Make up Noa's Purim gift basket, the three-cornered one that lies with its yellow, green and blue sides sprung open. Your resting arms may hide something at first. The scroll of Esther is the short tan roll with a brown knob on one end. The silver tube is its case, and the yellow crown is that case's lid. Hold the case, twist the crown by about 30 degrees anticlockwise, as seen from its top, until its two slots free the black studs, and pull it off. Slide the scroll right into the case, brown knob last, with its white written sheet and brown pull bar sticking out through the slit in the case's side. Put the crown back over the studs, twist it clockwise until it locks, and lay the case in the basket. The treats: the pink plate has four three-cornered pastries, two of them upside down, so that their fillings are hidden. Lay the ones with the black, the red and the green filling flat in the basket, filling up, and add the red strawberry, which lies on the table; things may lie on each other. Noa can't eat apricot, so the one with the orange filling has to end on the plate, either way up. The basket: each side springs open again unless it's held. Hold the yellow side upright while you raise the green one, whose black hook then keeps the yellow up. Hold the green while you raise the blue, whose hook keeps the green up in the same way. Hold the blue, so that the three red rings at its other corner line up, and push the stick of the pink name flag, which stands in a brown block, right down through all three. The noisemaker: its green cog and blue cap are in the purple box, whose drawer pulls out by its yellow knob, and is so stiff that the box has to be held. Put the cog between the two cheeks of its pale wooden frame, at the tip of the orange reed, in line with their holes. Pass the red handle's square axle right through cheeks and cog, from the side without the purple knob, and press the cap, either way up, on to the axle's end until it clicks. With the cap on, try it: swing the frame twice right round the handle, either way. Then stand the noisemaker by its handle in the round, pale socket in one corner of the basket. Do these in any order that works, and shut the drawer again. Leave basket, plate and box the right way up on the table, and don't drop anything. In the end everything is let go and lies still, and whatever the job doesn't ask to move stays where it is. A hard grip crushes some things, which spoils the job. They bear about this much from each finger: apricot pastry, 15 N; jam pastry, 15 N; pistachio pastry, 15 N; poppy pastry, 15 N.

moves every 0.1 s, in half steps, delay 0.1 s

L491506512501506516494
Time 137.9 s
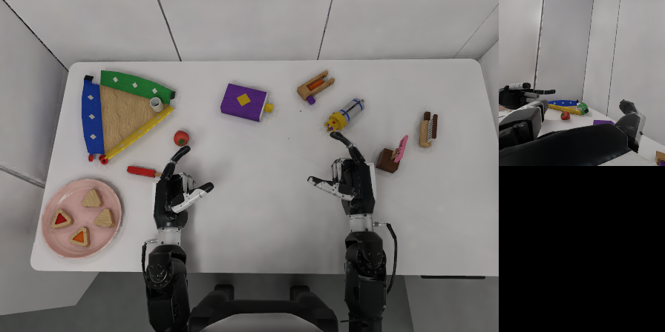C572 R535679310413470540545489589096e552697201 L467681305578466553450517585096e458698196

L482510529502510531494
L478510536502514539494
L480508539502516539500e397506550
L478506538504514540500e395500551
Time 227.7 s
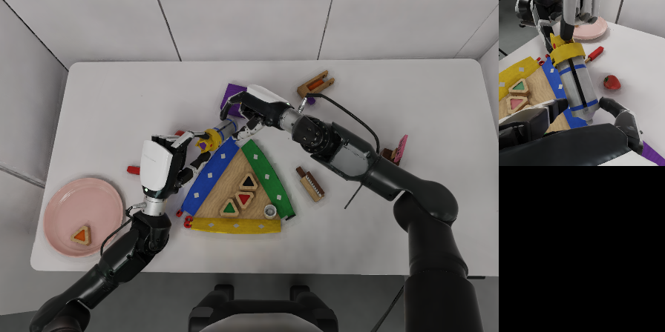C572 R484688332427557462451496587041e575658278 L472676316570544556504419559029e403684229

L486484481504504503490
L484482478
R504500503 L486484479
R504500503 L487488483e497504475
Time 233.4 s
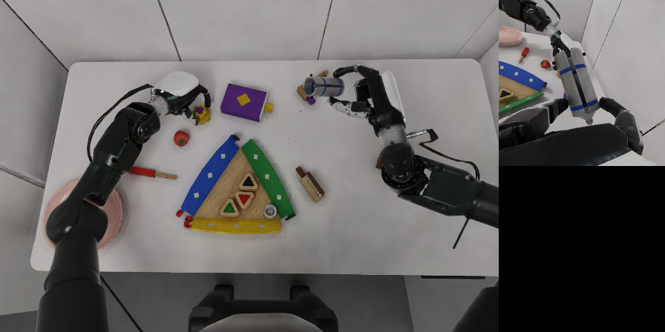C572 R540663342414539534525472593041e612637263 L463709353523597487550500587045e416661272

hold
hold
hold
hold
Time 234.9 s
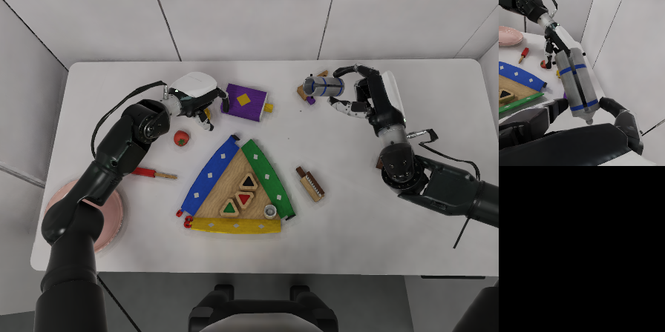C572 R540663342414539534525472593040e612637263 L478699342525595479561501579047e415660272

L608486435495524487500
L606492434492524488500
L606496434492524490500
L603502436491522492493
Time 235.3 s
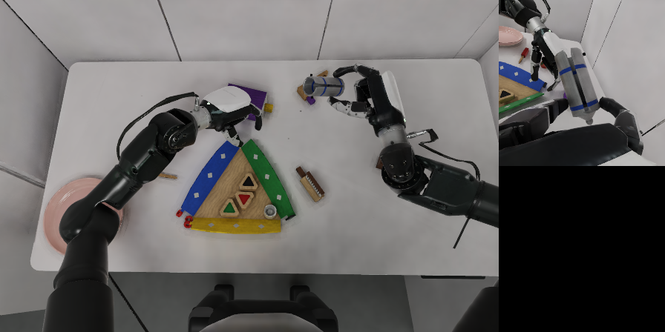C572 R540663342414539534525472593040e612637263 L497697330527592471573500568047e422664273

L601504438491520492493
L592508442489518492493
L585512446489516494500
L568518459493512494500
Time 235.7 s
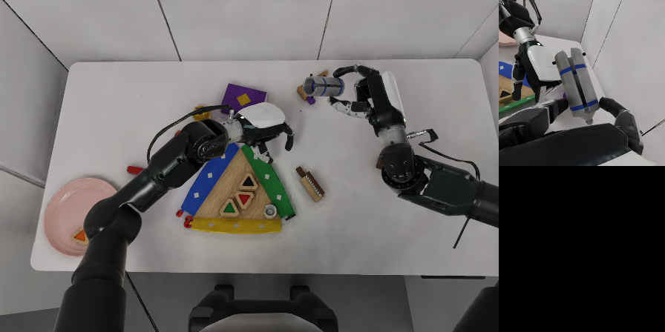C572 R540663342414539534525472593040e612637263 L514699319526589463581501558039e431667273

L556522469497508495500
L539526478496506497500
L530530482496506497500
L523526488498504498495
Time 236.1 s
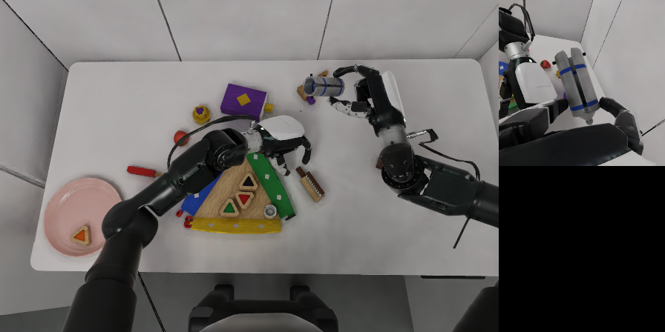C572 R540663342414539534525472593040e612637263 L524704313525587458585502553038e438669273

L518520492498502498495
L513508495
L509500498
L504496501
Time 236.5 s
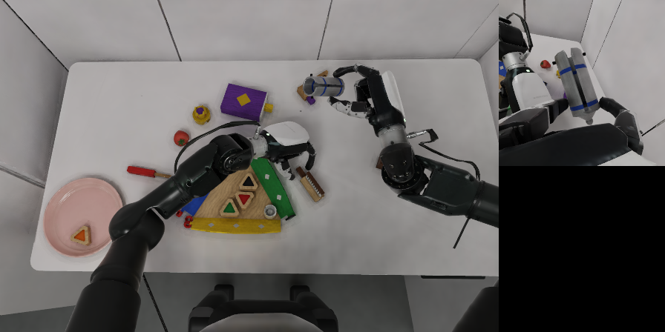C572 R540663342414539534525472593040e612637263 L526708311524587457585502552033e441671272

L504496503
L504496503
L502496500
L502496500
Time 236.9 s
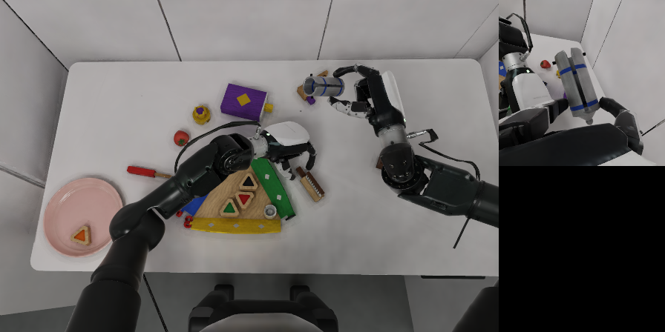C572 R540663342414539534525472593040e612637263 L526708311525587457585502552033e441671272

hold
L502508500
L502514500
L500518500
L498520502
L500520500500500498500
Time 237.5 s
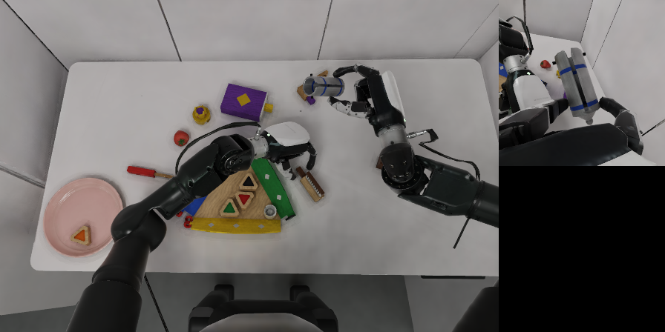C572 R540663342414539534525472593040e612637263 L527709312526587457585501552033e441671271

L500520500
L498518498
L498512498500500502469
L500506500500500502469
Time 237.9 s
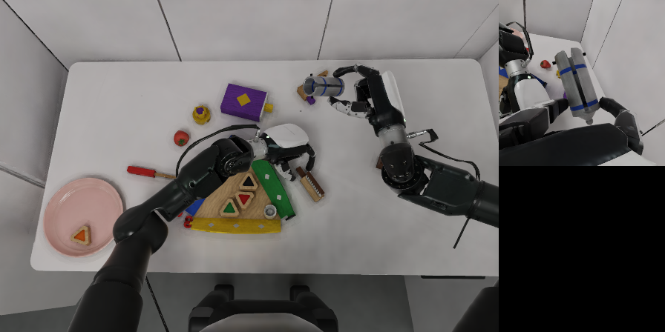C572 R540663342414539534525472593040e612637263 L527712312527587458585500552022e442672271

L500502500500500500494
L498502500500500500494
L498502500500500500494
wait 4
R501514496507512506490 L499464504504502499494
R502528490514524513490 L500426508507502497494
R501550484511530515490 L480430526518502500494
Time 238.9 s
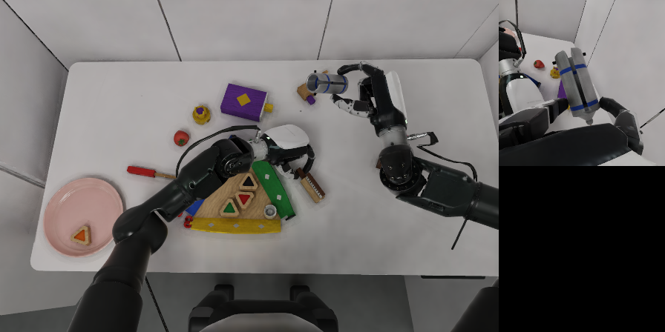C572 R542662343416535542532468589040e610640263 L527710311526587458586499551011e441672271

R504562480509530514490 L462446545528500502494
R502556480510530512490e445652431 L444468552534500505494
R507560477505532515490 L441472555538502504494
R505568466502530519490 L442474553538504502494
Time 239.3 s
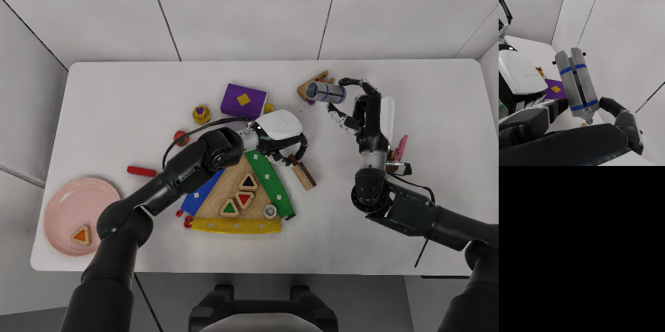C572 R542669340424523561551461577040e602662256 L520702318524594475587491549011e434668273

R505568458503530515490 L444472554538504502494
R497566454499526514490e413604408 L445474548538500504494
R490562453499522516490 L448472542536498504494
R489558455497518514490 L456462534535494501494e451476500
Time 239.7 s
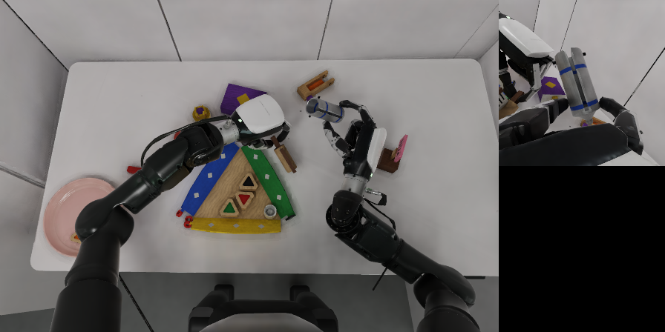C572 R542679333435514575567463565040e587683241 L510698329522598501588480544011e426666273

R493552458498518510490 L460456533533490501494e453478498
R497538465498516508490e436540437 L464454523532486505494
R494532470501512506490 L474446517530484502494
R495520483499506504490 L485438501527482498494
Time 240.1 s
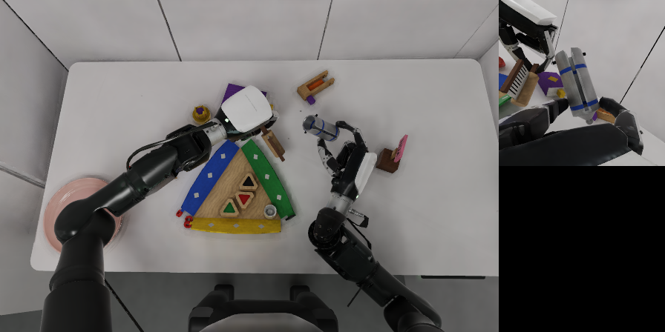C572 R541687326443510582575466557040e575692229 L503690334518595524585472545011e419663271

R497512493e467514471 L491438494525480497494
Re465514470 L501432484524476495494
R501506496 L512428474522474494494
R503506496 L521424468520476492494e549550480
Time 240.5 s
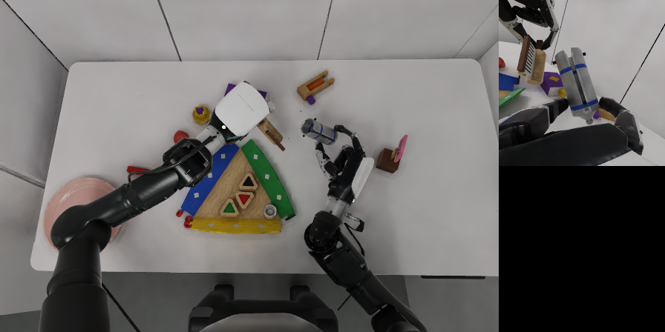C572 R540688325444509582576467555040e569694225 L500679335511589545577464552011e418666269

L530420463521478490494e569556482
Re464510476 L525430467515476487494
Re455512470 L519436469513476486494
R503506496 L521450476510482490494e571536484
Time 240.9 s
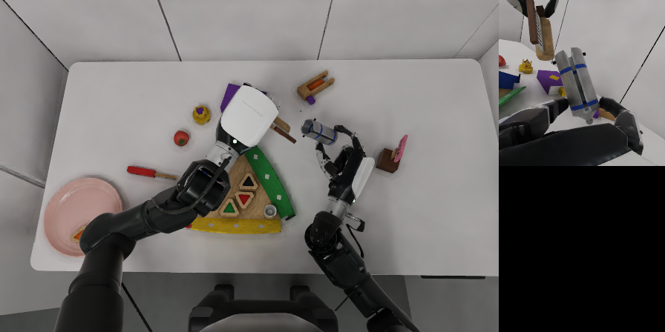C572 R540688325444509582576466556040e567695222 L502665330503580559566454559011e428674266

R502504498 L530466476508488491494e574538479
L531490480503492495494
Re460508477 L532504482499494494494
Re454508474 L522502490501494496494e556532469
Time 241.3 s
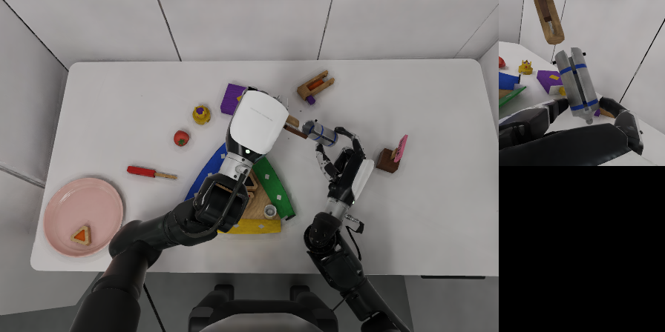C572 R540688325444510582576467555040e564696220 L506659327500576565558447562011e440679263

R502506498 L518498494502494498494e557534463
L507500497499494496494
hold
hold
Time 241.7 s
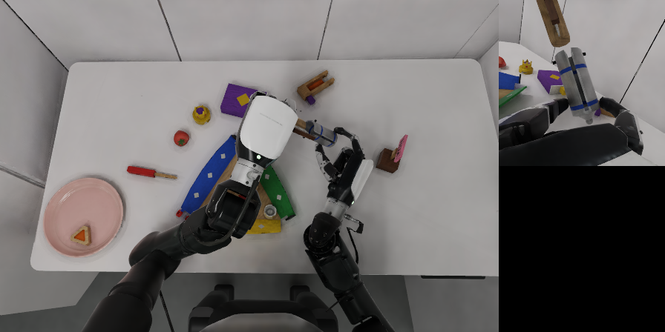C572 R540689324444510583577468555040e560697218 L509659325498576565556446563011e447683259

L498496502
L498496502
hold
hold
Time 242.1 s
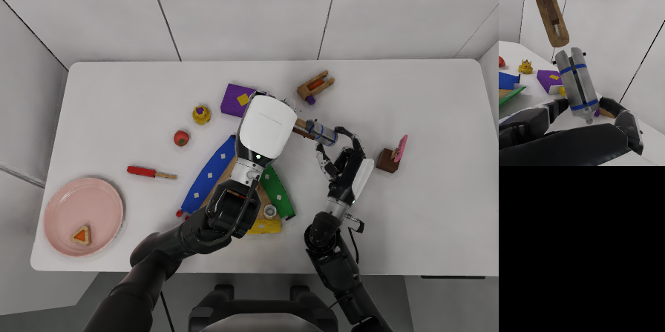C572 R540689325444510583577467555040e559697218 L509659325499576565555446564011e448684259

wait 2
L505498503500502500494
L511498504500504500494
L515500507500506502494e523510487
L515498507500506502494e533512480
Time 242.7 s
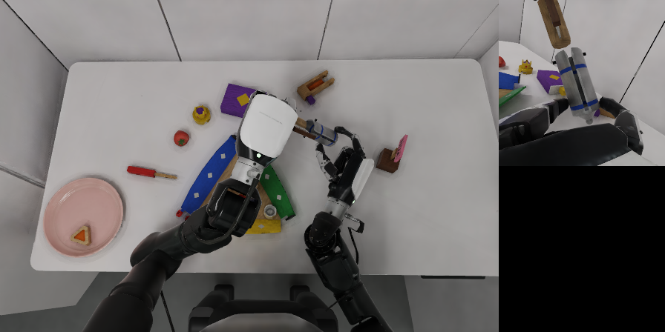C572 R540688325444510582577467555040e559697218 L509659326499576565556446563011e448684259

L510500502
L504504501
hold
hold
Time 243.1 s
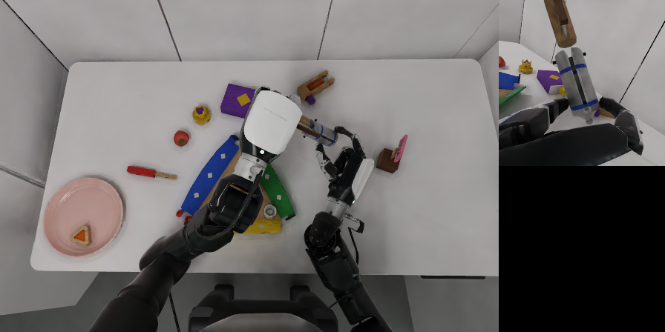C572 R540688325444510582577467555040e559697218 L511658327500576565557447562011e452685257

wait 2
L502506498
L505510497
L503510496e514510482
L502506498e513508486
hold
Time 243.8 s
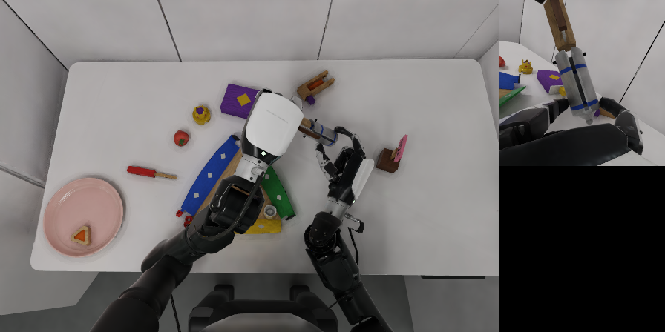C572 R540688325444510582577467555040e559697218 L512660326500576565558447562011e453686255

hold
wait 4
L504504499
L507508497498500500494
L507508497
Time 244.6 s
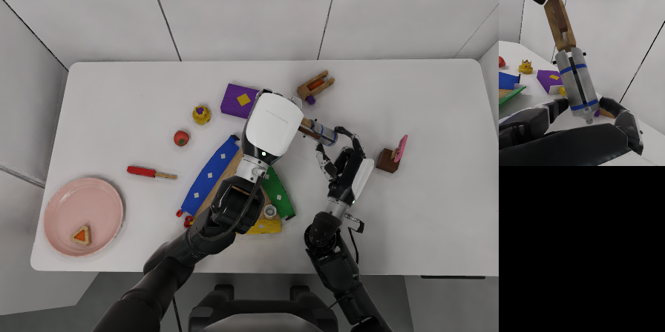C572 R540688325444510582577467555040e559697218 L512660327500576565557447562011e454686254

L509510498e515508485
L511512498e518508483
L509512498
L508510500
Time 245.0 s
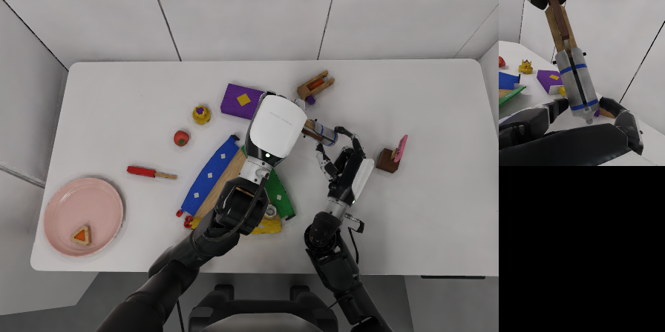C572 R540689325444510583577467555040e559697218 L514661326500576565557447562011e456687252

L510508500
L508506500
L504502499
hold
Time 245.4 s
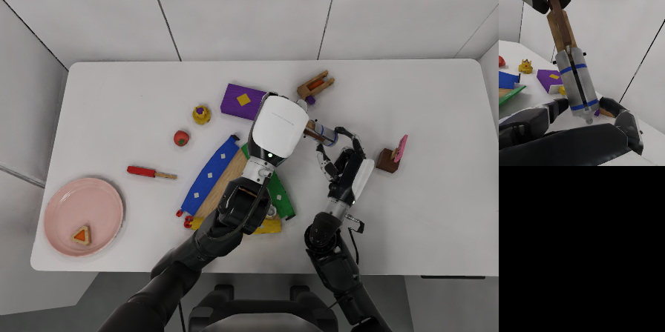C572 R540689325444510583577467555040e559697217 L514663327500577564557447563011e457688251

hold
L511510498
L521520496
L526530495
L528532496
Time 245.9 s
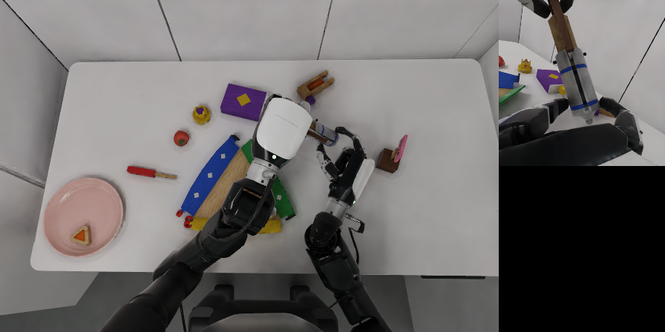C572 R541689325445510583577467555040e559697217 L517665326500576565557447562011e459688250

L525530497
L525528497
L515518497e520506484
L515516497e520504482
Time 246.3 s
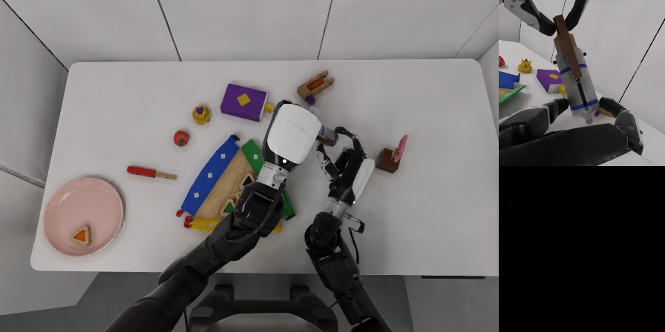C572 R541689325445510583577468555040e559697217 L521669326500576565557447562011e461689248

L517516497
L517518497
R496498499 L513516497
L511512496
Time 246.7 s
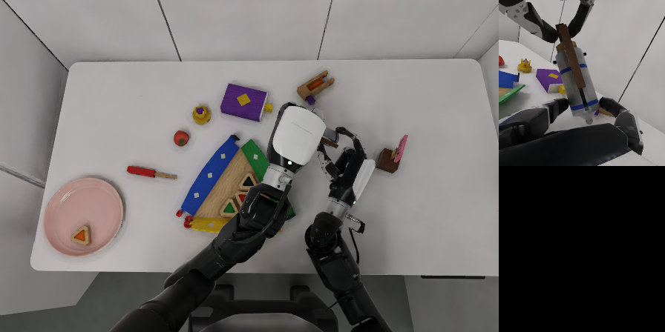C572 R541689325445510583577468555040e559697217 L523671326500576565557447562011e464690246

L511510498
L515512499
L515510499
L509506498500500498521
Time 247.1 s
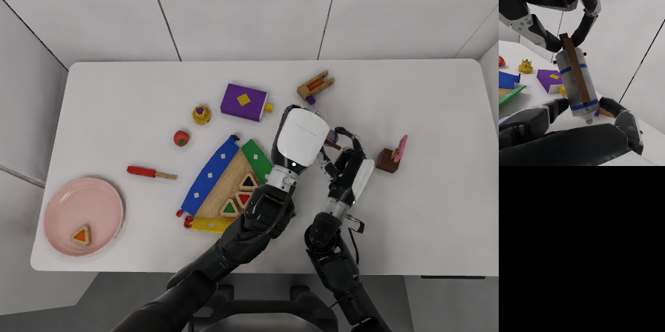C572 R540689324444510583577468555040e559697217 L526673326500577564557447563011e465690245

L502502498500500498521e508502489
L500500498500498500510e508502491
hold
hold
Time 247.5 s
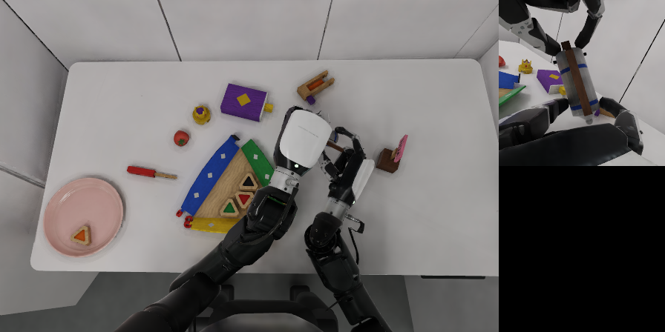C572 R541689324444510583577467555040e559697217 L527673326501576565557446562020e467690244

hold
hold
hold
hold
hold
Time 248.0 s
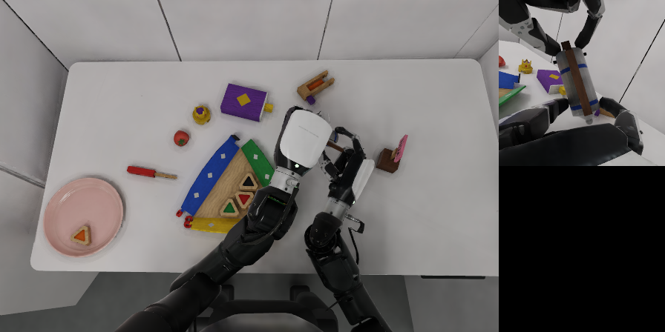C572 R541689324444510583577467555040e559697217 L527673326500576565557447563020e467690243

L501462476503502496500
L504424450506506493500
L470452475496502499507
L434504511484496509507
L405540545477490513509
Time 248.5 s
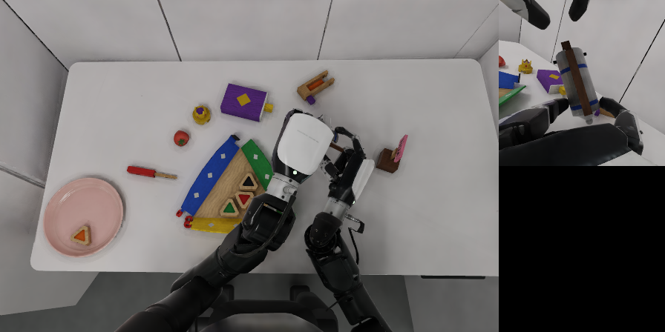C572 R541689324444510583577467555040e559697217 L524667320502579562558449564022e466690244

L396540556479490512508e425490546
L400534557483492511509e420484549
L398530558483492511508
L397532560481492510509
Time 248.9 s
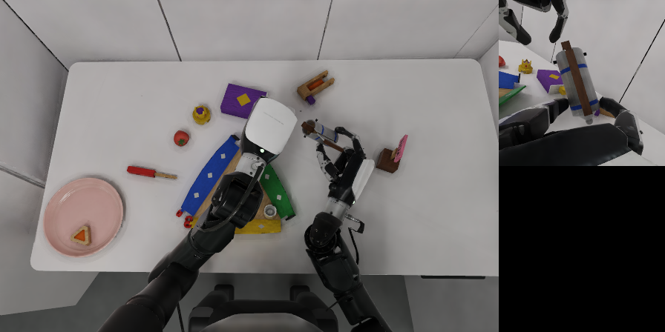C572 R541689324444510583577467555040e559697217 L507677328494588547558464573030e454688251

L397532560483492511507
L398532558483492511509
L398534556481492510508
L400530557481492510509
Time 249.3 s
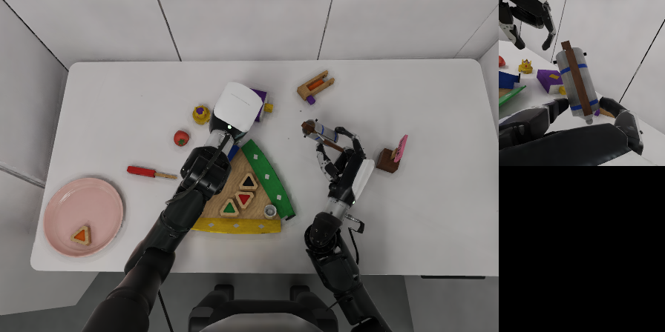C572 R541689324444510583577467555040e559697217 L490685338488593534557478579038e443685257

L404526555484492509507
L411524553486494509508
L418522548486494509506
L433524539488494508506
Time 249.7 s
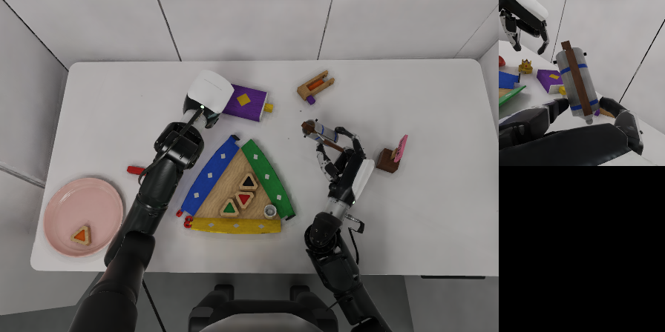C572 R541689324444510583577467555040e559697217 L473692347482596521555493583045e434680262

L446524532491496504505e465472519
L465532519493498505505e469480512
L470536514496498507500
L481530510
